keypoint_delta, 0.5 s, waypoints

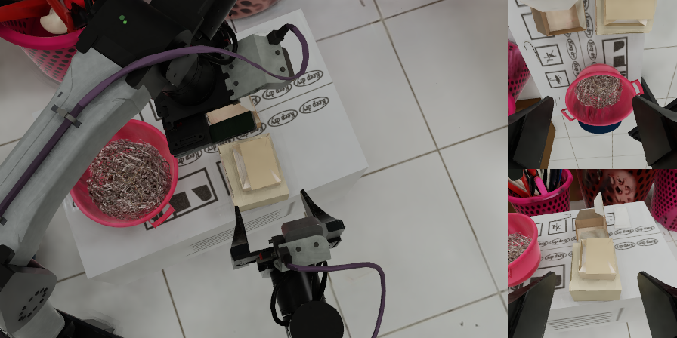R 23 828 137, -26 8 96, 97 4 26, 87. L -79 755 246, 25 96 6, 26 0 -97, 86. Camera 966, 0 98 22, 100 0 0

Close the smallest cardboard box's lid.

R506503480504518499496517497 L500500500501500496499500504
